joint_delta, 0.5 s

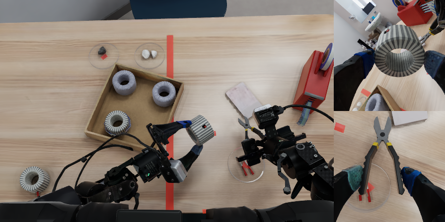R joints -2 55 -36 93 48 -7 -30, 260 -208 68, 48 18 -86, 36 -93 1, 48. L joints -11 -25 67 70 16 24 -29, 249 -48 136, 58 -82 0, -58 -40 -71, 62. Camera -1 -11 865, 39 3 -92, 2 -100 -3

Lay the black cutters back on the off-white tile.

R589369517289433588637497 L501502501498502503497484
